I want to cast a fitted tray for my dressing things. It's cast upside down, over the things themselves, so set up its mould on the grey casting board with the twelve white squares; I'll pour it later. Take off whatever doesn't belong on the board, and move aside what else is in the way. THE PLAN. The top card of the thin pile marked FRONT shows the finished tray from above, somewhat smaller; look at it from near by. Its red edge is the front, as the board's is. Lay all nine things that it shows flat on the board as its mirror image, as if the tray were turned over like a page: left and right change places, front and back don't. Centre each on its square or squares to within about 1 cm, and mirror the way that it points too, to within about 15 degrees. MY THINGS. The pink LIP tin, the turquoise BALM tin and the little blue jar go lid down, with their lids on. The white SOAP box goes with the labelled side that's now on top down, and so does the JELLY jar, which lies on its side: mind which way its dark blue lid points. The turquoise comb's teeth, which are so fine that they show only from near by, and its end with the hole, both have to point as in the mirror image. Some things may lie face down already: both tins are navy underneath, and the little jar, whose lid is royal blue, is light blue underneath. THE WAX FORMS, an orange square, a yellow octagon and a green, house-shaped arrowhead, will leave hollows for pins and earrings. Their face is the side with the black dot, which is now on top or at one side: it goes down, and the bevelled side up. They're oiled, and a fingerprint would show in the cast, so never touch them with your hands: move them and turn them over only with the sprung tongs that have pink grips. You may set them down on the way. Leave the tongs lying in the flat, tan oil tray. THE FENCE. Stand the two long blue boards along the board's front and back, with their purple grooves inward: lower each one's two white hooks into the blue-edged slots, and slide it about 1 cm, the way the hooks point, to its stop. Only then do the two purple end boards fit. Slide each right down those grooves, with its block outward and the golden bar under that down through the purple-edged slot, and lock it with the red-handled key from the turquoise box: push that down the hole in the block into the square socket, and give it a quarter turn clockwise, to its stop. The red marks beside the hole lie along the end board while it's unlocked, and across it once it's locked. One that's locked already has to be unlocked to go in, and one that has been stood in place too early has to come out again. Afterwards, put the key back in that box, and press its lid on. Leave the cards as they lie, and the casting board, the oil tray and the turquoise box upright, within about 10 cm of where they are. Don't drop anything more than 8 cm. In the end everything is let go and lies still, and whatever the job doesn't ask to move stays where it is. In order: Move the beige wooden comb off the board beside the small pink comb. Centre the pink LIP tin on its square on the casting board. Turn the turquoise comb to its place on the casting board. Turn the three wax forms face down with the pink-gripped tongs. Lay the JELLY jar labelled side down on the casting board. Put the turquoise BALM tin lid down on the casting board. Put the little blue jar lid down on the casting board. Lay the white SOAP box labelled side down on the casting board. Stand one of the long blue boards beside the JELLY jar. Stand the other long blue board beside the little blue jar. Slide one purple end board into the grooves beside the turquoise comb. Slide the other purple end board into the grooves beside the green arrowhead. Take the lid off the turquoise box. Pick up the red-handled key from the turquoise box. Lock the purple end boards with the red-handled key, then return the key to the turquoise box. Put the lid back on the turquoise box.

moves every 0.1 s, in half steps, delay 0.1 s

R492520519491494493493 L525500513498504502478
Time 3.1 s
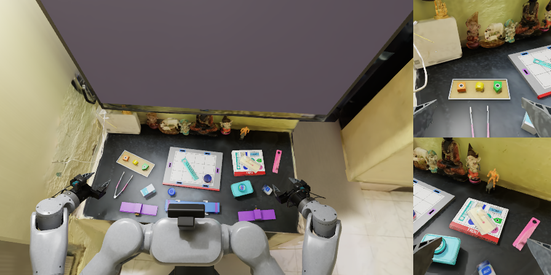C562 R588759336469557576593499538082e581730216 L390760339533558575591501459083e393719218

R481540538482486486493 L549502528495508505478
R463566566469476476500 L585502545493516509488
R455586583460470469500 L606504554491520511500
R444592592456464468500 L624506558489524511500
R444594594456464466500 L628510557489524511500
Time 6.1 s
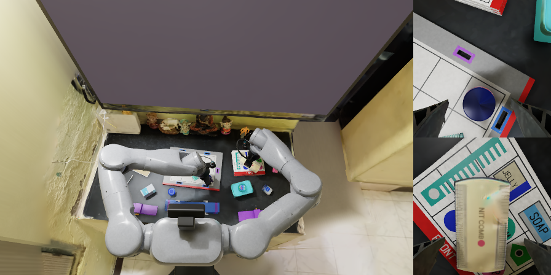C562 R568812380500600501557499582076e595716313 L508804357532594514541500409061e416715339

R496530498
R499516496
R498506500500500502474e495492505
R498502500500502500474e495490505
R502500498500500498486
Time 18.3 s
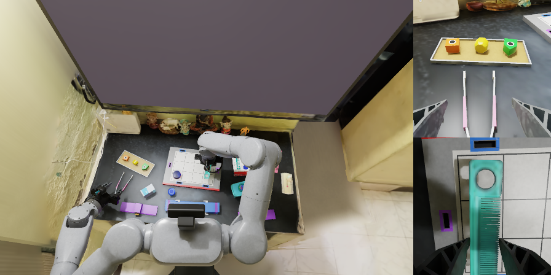C562 R509807371500600500401500513027e549687335 L392806343530558576593500463063e388734226

R499556496
R498536498
R498516502
R498506500
hold
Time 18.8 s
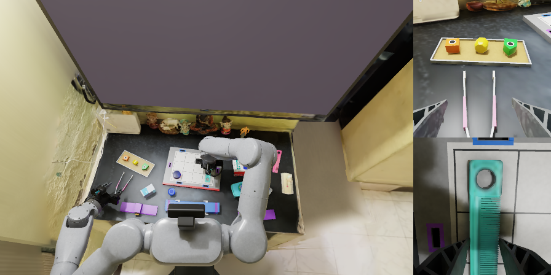C562 R510816370500600499401500512027e548693338 L392806343530558576593500463063e388734227

hold
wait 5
R500500502500500500514 L504518515
R500500502500500500507 L510538530
R500480500 L514552532
R500462500 L512560530500500498500
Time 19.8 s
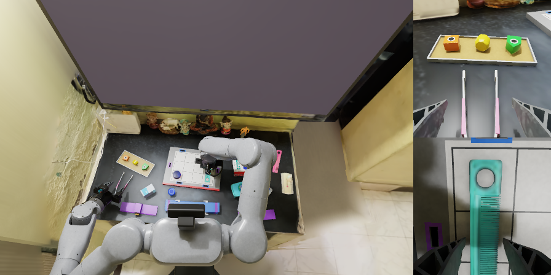C562 R509816370500600500401500512035e548692337 L393811347529557576593501464063e386736230

R500442502 L506546517
R500434502 L501528506
R499442504 L500512502500500500477
R499456504 L500504500498500500477
R500476502 L498500500500500500487
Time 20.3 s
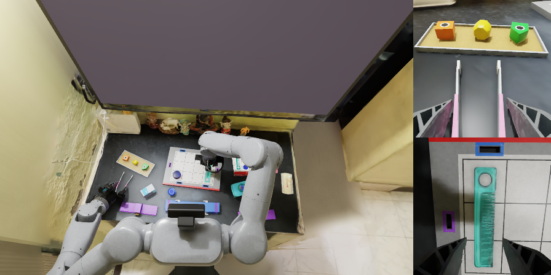C562 R509803370500600500401500512034e550685334 L395819350530557577593499464048e383740235

R500492502
hold
hold
hold
R530500490500506500530 L500478500
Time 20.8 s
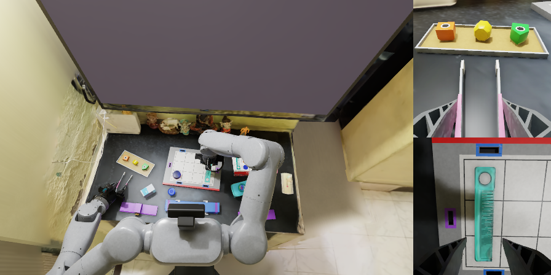C562 R509802370500600500401500512034e552683332 L395819350530557577593500464042e383739235

R557502479500512500530 L500454500
R595504468500522500518 L507434523498506502500
R616506460500528500500 L513428542496514503500
R631506454500530500500 L523452573495524505500
R631506454500530502500e613504436 L527486588493528505500
